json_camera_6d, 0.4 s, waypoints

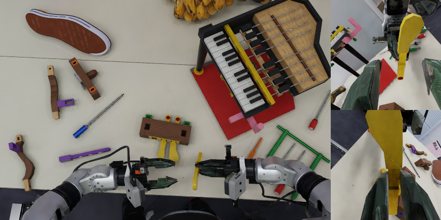R 86 144 822, -97 3 23, -12 -92 -38, 12. L 19 151 795, 100 -7 -3, 7 90 42, 44. Camera 933, 0 -31 -95
{"right": {"position": [0.086, 0.144, 0.822], "rotation": [-0.204, 0.396, -0.895, -0.115, -0.918, -0.379], "gripper": 0.012}, "left": {"position": [0.019, 0.151, 0.795], "rotation": [-0.002, 0.423, -0.906, 0.074, 0.904, 0.422], "gripper": 0.044}}

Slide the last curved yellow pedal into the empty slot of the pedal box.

{"right": {"position": [0.084, 0.138, 0.815], "rotation": [-0.179, 0.372, -0.911, -0.057, -0.928, -0.368], "gripper": 0.000}, "left": {"position": [0.020, 0.152, 0.794], "rotation": [-0.009, 0.423, -0.906, 0.075, 0.904, 0.421], "gripper": 0.043}}
